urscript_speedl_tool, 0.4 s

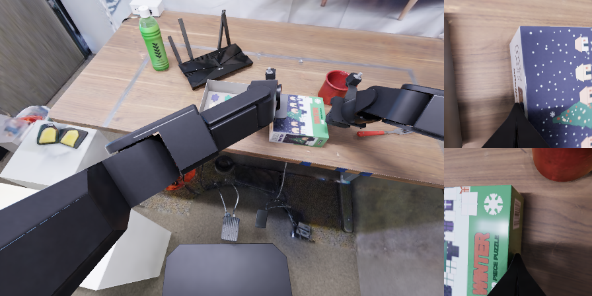R 316 476 373, -19 89 41, 97 25 -9, 0. L 150 484 393, 31 90 32, 94 -24 -23, 0. Base. Camera 516, 0 87 50, 100 0 0

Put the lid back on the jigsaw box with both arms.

speedl(in_tool([0.003, 0.013, -0.025, -0.07, -0.03, 0.05]), a=5) # right
rq_move(255) # right
speedl(in_tool([0.003, -0.012, -0.023, 0.06, -0.04, -0.04]), a=5) # left
rq_move(255) # left
set_base([0.000, 0.000, 0.002])
